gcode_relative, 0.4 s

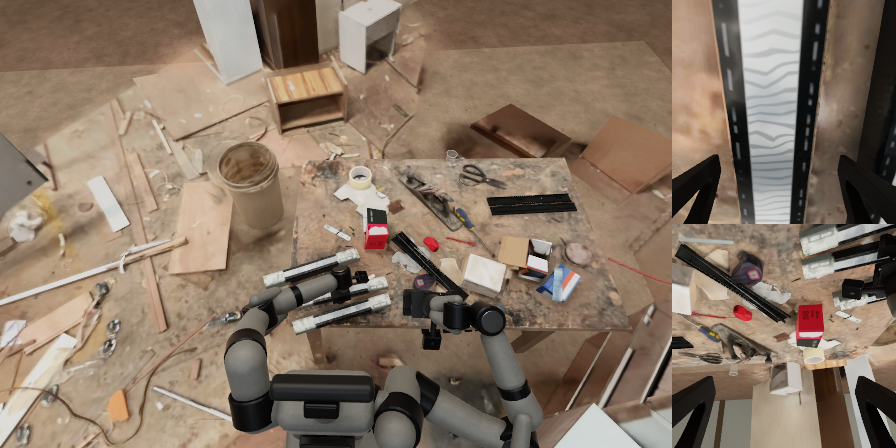R 274 -251 378, 54 2 -84, 1 100 3, 89. L 438 -9 24, 0 0 -100, -97 -26 0, 75. Camera -117 -41 1350, 55 3 -84, 2 -100 -2

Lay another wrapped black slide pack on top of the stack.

T2 G91 G1 X0.2 Y0.1 Z-5.0 A0.3 B0.2 C-0.4 S30.3
